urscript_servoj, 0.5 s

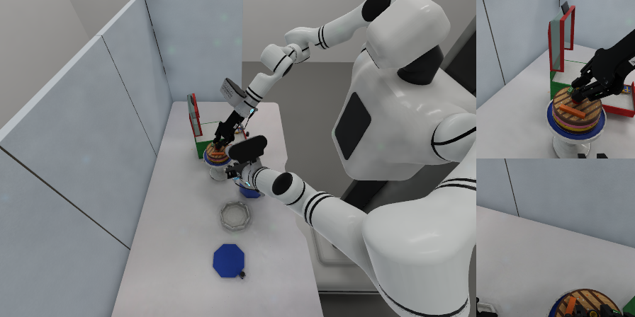R joints 40 93 -121 -104 32 69 38, 452 -94 178, 58 27 -77, 42 -91 0, 22. L joints -57 -71 165 96 156 7 -235, 394 8 175, 38 -67 -64, -87 -50 0, 16. Camera 375 431 730, 0 -64 -77, -100 -1 0
servoj([0.6922, 1.6253, -2.1135, -1.8134, 0.5500, 1.1988, 0.6623]) # right
rq_move(165) # right
servoj([-0.9931, -1.2459, 2.8820, 1.6832, 2.7205, 0.1136, -4.1077]) # left
rq_move(190) # left

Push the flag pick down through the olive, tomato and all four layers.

servoj([0.6918, 1.5526, -2.0610, -1.9311, 0.6140, 1.2935, 0.6896]) # right
rq_move(166) # right
rq_move(191) # left
